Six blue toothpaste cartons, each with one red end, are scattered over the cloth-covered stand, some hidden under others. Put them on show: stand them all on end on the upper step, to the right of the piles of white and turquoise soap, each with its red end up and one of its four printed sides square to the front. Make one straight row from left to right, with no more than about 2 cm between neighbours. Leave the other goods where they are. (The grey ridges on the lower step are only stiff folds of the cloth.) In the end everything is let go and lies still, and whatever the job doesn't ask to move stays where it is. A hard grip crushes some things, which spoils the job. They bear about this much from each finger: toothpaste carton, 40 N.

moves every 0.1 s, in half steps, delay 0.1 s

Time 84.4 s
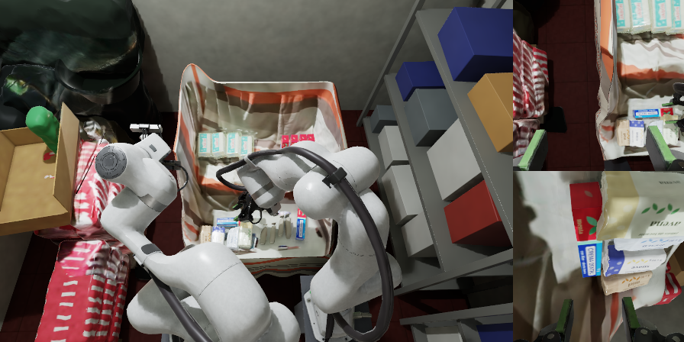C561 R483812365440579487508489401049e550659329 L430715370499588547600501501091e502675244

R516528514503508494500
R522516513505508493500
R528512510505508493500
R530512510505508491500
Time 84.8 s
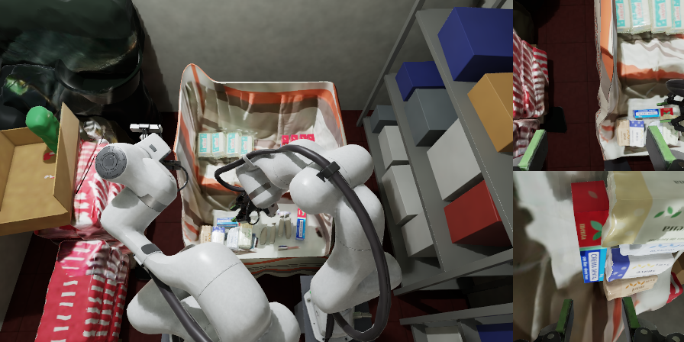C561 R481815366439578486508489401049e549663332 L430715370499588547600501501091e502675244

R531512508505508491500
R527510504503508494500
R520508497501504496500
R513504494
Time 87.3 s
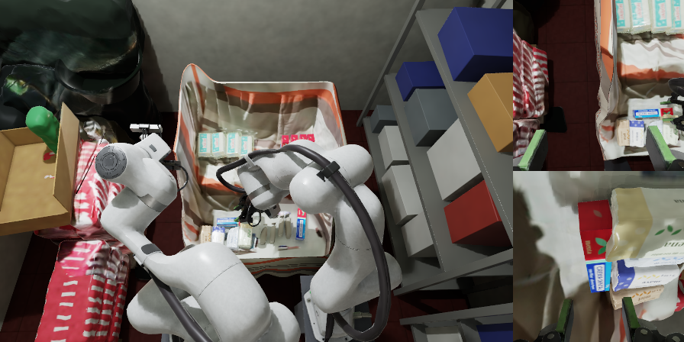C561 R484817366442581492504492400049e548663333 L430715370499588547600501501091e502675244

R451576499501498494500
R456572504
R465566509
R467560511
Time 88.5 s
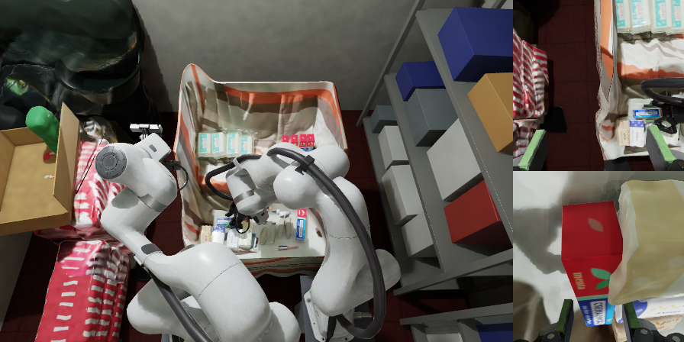C561 R474830365443582491505493400049e540675340 L430715370499588547600501502091e502675244

R493524507501500496460
R495522505499500496460
R496518503500500498464
R499512504500502498472
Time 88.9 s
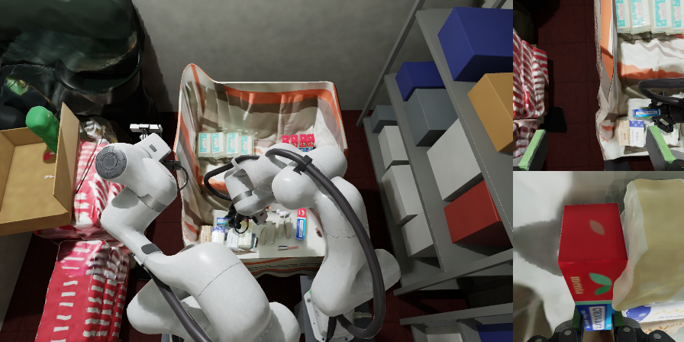C561 R473831365444583492505493400027e539676341 L430715370499588547600501502091e502675244

R499514504500502498473
R499510508500502500473
R502508512
R502500516
R505494520
R511476521
R515458518
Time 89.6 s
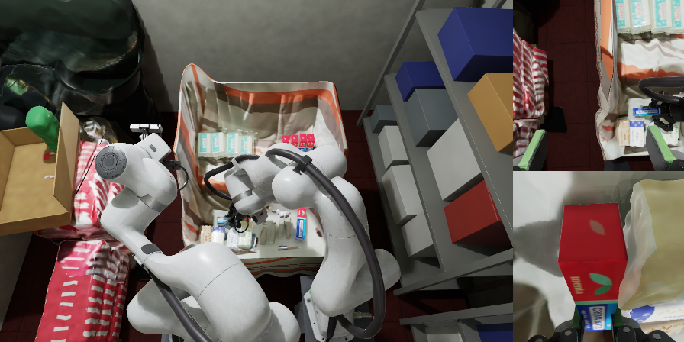C561 R473831366445583493504494400027e539676341 L430715370499588547600501502091e502675244

R518438512
R523420507
R526420496
R527426488
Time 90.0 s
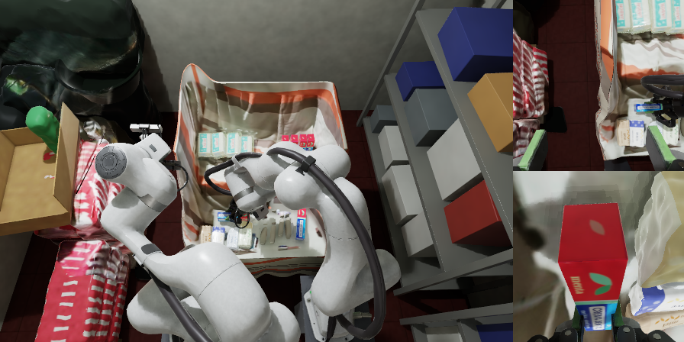C561 R474827370445583494503495400027e541673339 L430715370499588547600501502091e502675244

R522442483
R517456479494496501490
R513468478494496501490
R511474478492498503490
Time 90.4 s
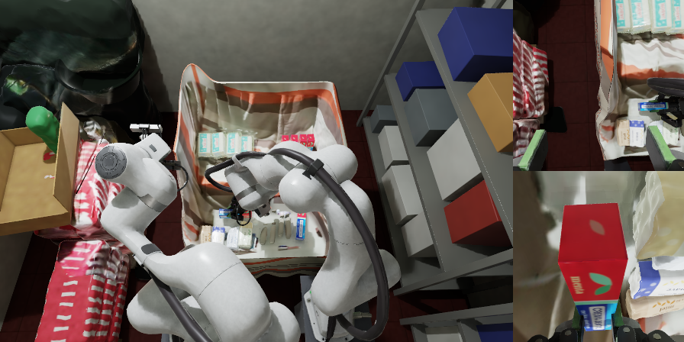C561 R476821371446584495503496400027e543668336 L430715370499588547600501502091e502675244

R509478481492498503490
R507478481492498503490
R506476483494498503490
R504478485494498503490
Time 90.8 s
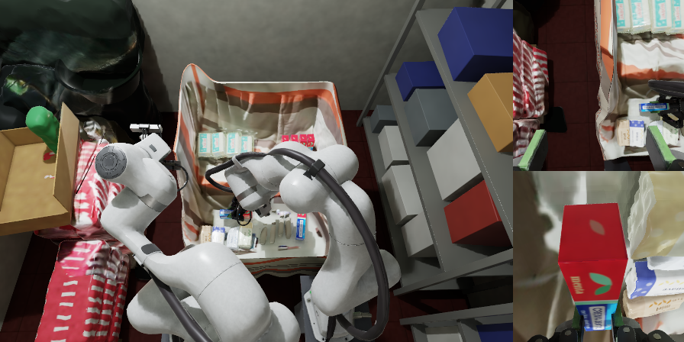C561 R477821370446584494504495400027e543667335 L430715370499588547600501502091e502675244

R503482490
R501488494
R499496496
hold
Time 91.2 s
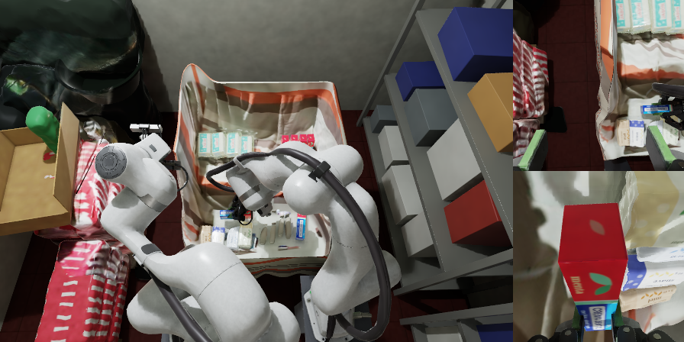C561 R478818368445583492504493400027e545665333 L430715370499588547600501502091e502675244

R498504500
R498504502
R499504504
R499504504
R499504504
R499504504
R499504504
R498504502
R498504502
R498504502
R498504502
R498504502
R496504503
R496504503
R498504502
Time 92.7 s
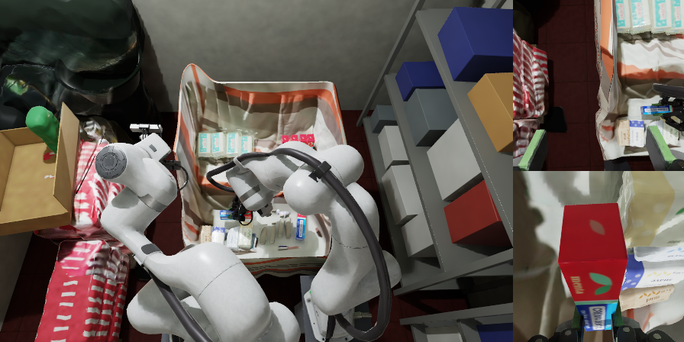C561 R478818368445583491505493400027e545665333 L430715370499588547600501502091e502675244

hold
hold
hold
hold
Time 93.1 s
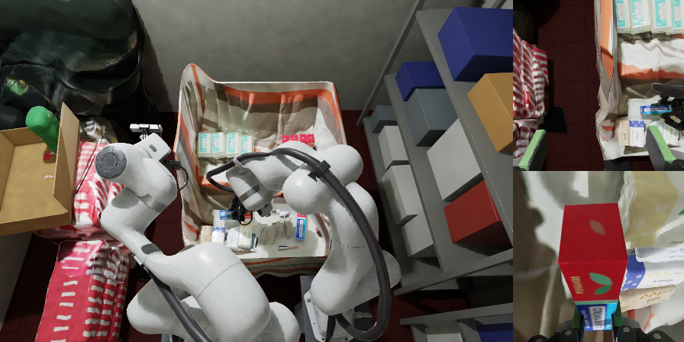C561 R477818368445583491504492400027e545665334 L430715370499588547600501502091e502675244

hold
R507490507
R514482512
R532458526
R548434540501500496490
R570404555501500490490
R589384558500500484490
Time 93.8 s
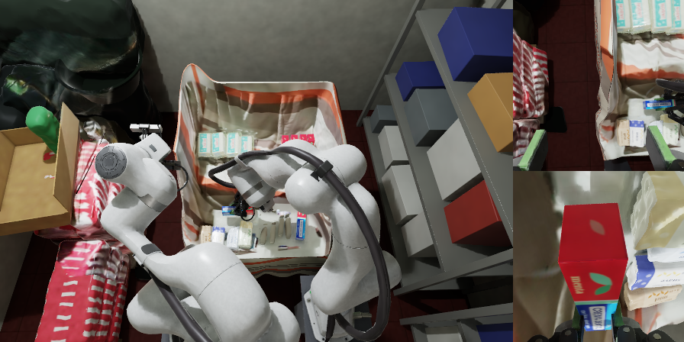C561 R481816374446584492505494400027e547664332 L430715370499588547600501502091e502675244

R599376559501502476490
R605378554500502470490
R602390552499502462490
R598404553498502458490
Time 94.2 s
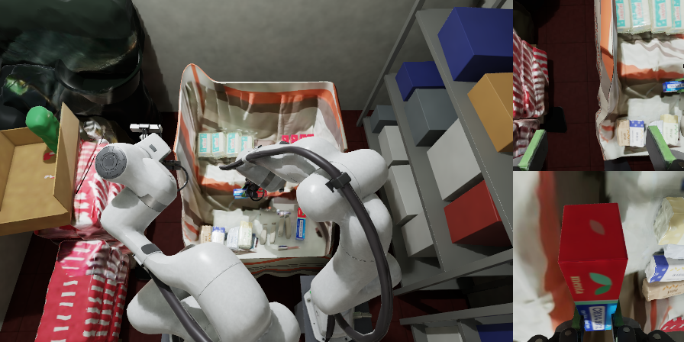C561 R495801388458590493505495400027e553656324 L430715370499588547600501502091e502675244

R593422558499502450490
R584434569500502445490
R576450582501500433490
R568462595504500425490
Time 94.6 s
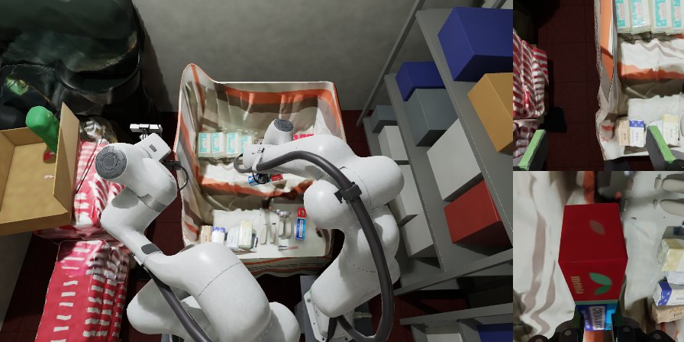C561 R510790399483598494504494400027e555652319 L430715370499588547600501502091e502675244

R553478604504500415490
R540494612505500408490
R522510612507500404490
R510522614509500404490
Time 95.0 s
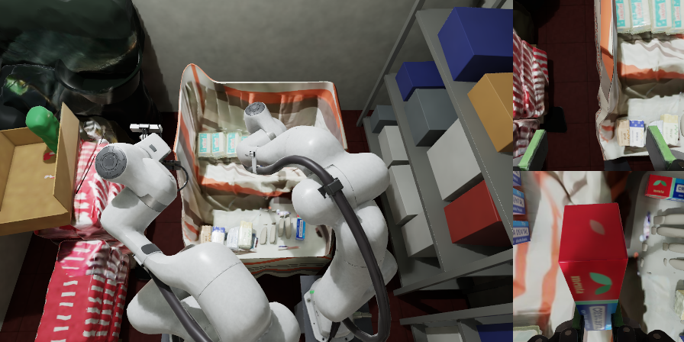C561 R521784412525597496503495400027e548657324 L430715370499588547600501502091e502675244

R499530609509500406490
R493532606510498410490
R492532598509498420490
R493532592508498430490
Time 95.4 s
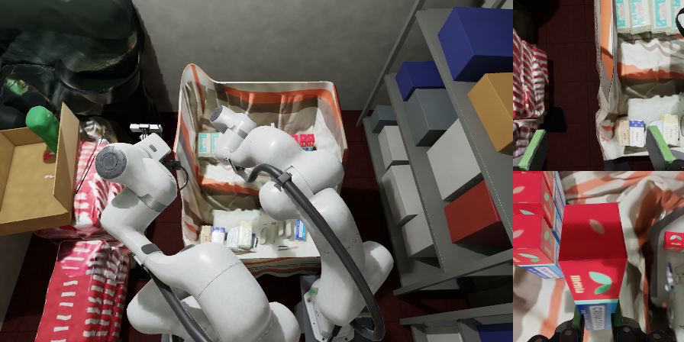C561 R523788424565576499502496400027e531676334 L430715370499588547600501502091e502675244

R502538585507498452490
R509546579504498471490
R513540561502500486490
R512528543501500492490
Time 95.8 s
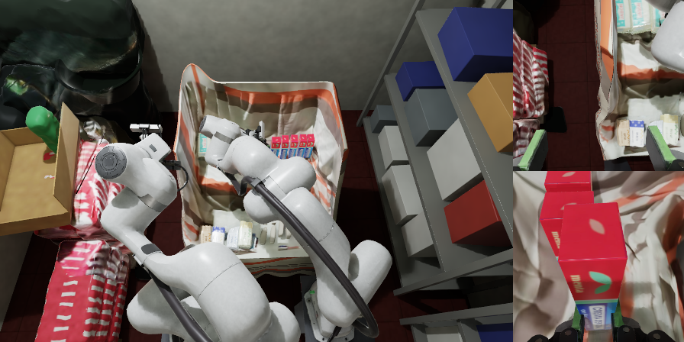C561 R525796434581559501502499400027e521698341 L430715370499588547600501502091e502675244

R506514527
R500502514
R495494507
R495494505
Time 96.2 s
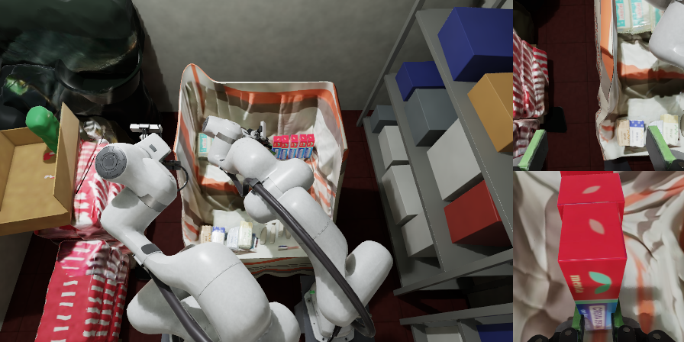C561 R527799438582557501501501400027e521705344 L430715370499588547600501502091e502675244

R494494503
R494494503
R494494503
R496494503
R496496503
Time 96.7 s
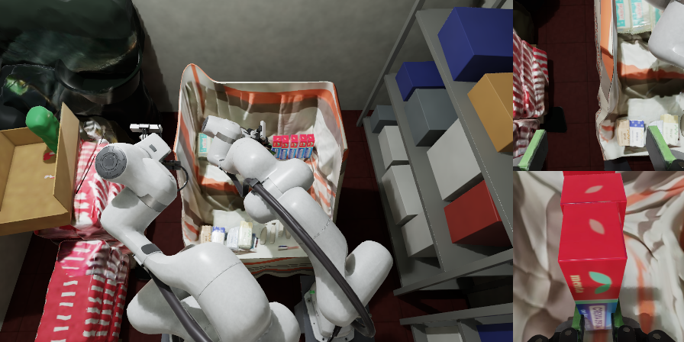C561 R527799438582557501501500400027e521705344 L430715370499588547600501502091e502675244

hold
hold
hold
hold
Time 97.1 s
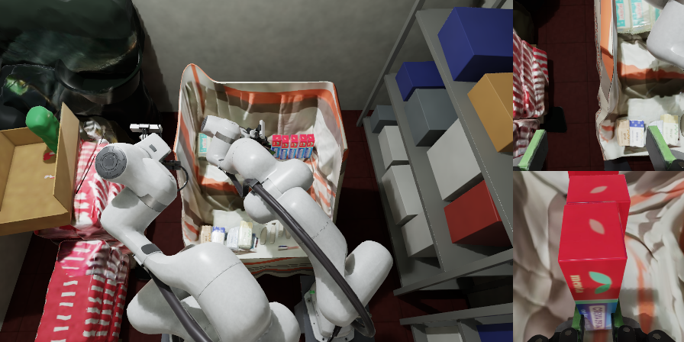C561 R526799439582557501502499400027e521706344 L430715370499588547600501502091e502675244

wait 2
R500502498
R497506494
R495508495
R495508495
R495506497
R495506497
R494504497500500502524
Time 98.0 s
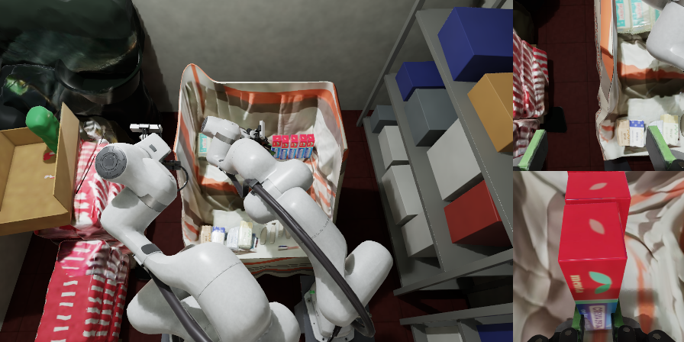C561 R527799439583556501502499400027e521706344 L430715370499588547600501502091e502675244

R494504497500500502524
R494500497500500502524
R494498497500500502516
R495492497500500502507
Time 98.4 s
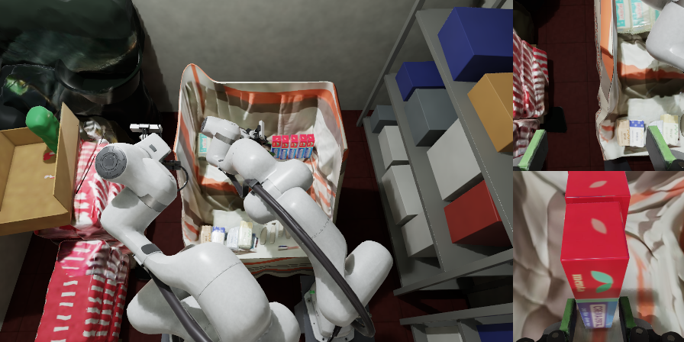C561 R526799439583556501503499400047e521707344 L430715370499588547600501502091e502675244

R497488496
R495464495
R493442493
R493392479 Le509504509
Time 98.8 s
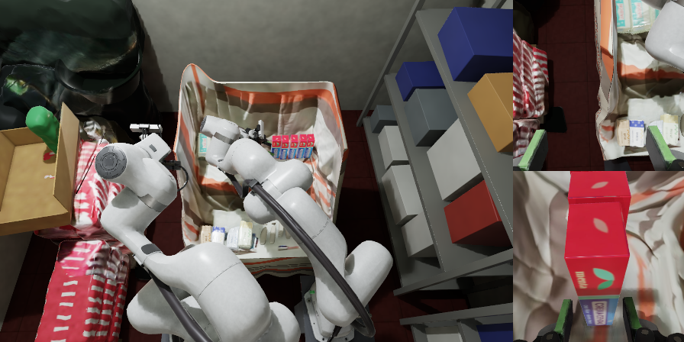C561 R525798439582557502503499400051e521705343 L430715370499588547600501502091e502675244

R495348466497498505500 Le509504509
R503344447491484521500 L511508505498502500461
R512358430485472538500 L523516507498504500461
R528382411481456553540 L555538517496512501464
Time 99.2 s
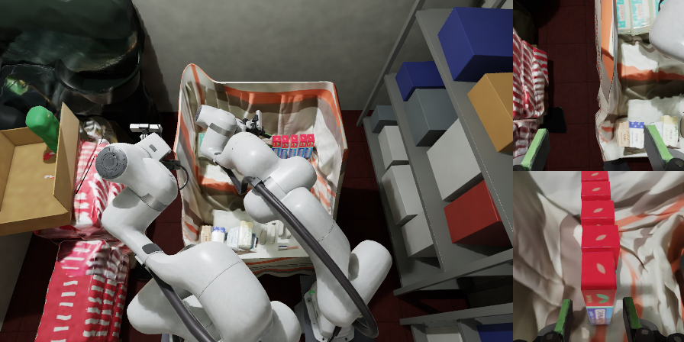C561 R522780439580560504506499400051e523693339 L431715370499588547600501502083e503675245

R540400393481446565540 L580558525496518501475
R556416369478436570536 L618584534494530501486
R578440336474430570526 L643602540494540501500
R601462312475420568517 L659614542494552499500
